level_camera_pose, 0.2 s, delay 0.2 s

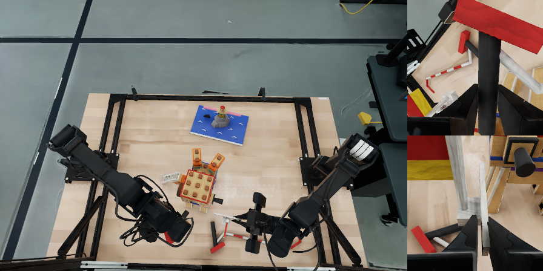R 110 888 95, -83 51 21, 23 -2 97, 5. L -83 837 83, 47 86 -18, -63 47 61, 16. Camera 1034, 0 91 42, 100 0 0
R527722274417551521523498597005 L479709271547586482437547561016

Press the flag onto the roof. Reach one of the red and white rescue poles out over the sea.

R526718273417551521523499597000 L478704272551583477442552562000
